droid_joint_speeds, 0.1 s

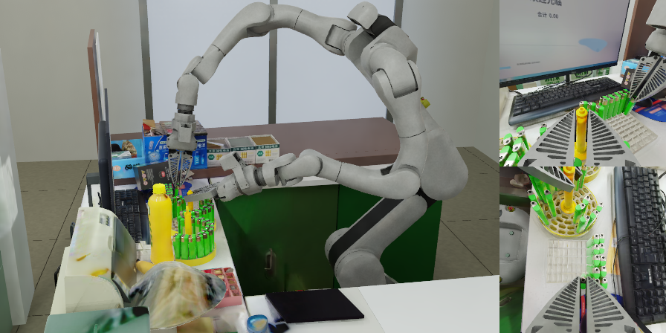R joints 62 -24 -148 -80 63 -11 36, 600 -134 86, 14 23 -96, 99 6 16, 9. L joints 70 5 13 -126 3 38 -10, 561 43 108, 86 -36 -37, -38 -92 0, 19. Camera 567 1780 839, -10 -93 -34, -99 11 0

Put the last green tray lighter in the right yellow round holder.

[0.15, -0.04, 0.00, -0.12, 0.02, -0.04, 0.05, 1.00, 0.00, 0.00, 0.00, 0.00, 0.00, 0.00, 0.00, 0.89]
